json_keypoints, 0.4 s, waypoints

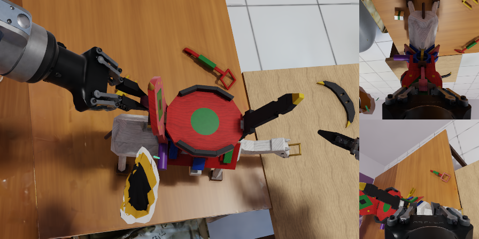R 490 -142 251, 58 60 -56, 8 -72 -69, 28. L 539 170 277, -7 -76 -64, 100 -9 0, 17. Camera 294 213 872, 34 -16 -93, -6 -99 14
{"right": {"points": [420.5, -214.0, 318.1, 487.7, -124.9, 267.9, 491.8, -159.7, 234.7]}, "left": {"points": [548.3, 261.5, 353.8, 557.9, 168.1, 276.7, 520.7, 171.6, 276.9]}}

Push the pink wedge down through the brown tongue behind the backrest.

{"right": {"points": [420.5, -214.0, 317.9, 487.7, -124.8, 267.8, 491.8, -159.8, 234.4]}, "left": {"points": [548.4, 259.7, 349.4, 548.8, 167.3, 272.1, 528.9, 169.3, 272.3]}}
